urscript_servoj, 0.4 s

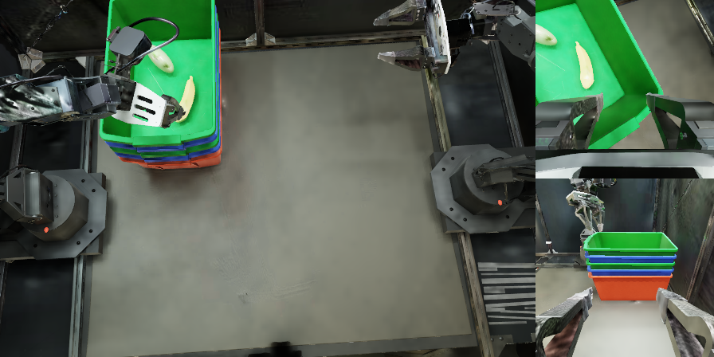R joints -80 -25 46 82 76 72, 213 -219 319, 1 98 -19, 100 -1 -1, 65. L joints 7 -31 26 19 65 -57, 109 176 298, 34 -47 -82, -49 -83 28, 47. Camera -285 9 1061, 31 -1 -95, -6 -100 -1
servoj([-1.3952, -0.4435, 0.7962, 1.4344, 1.3291, 1.2653]) # right
rq_move(0) # right
servoj([0.1288, -0.5443, 0.4491, 0.3316, 1.1331, -1.0004]) # left
rq_move(71) # left

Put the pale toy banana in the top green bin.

servoj([-0.1385, -0.6305, 0.3278, 0.2757, 1.2385, -1.1366]) # left
rq_move(72) # left
